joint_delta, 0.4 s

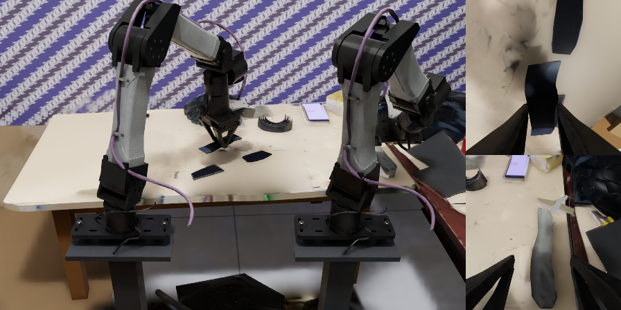R joints -46 83 36 -11 -36 -42, 287 -384 85, 72 10 -68, 12 -99 -1, 67. L joints -33 107 74 -52 0 20, 302 33 68, 8 -5 -100, -80 -60 -4, 34. Camera -800 3 677, 86 0 -51, 0 -100 0

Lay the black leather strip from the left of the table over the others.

R543590469648535555501 L453596539507500506495
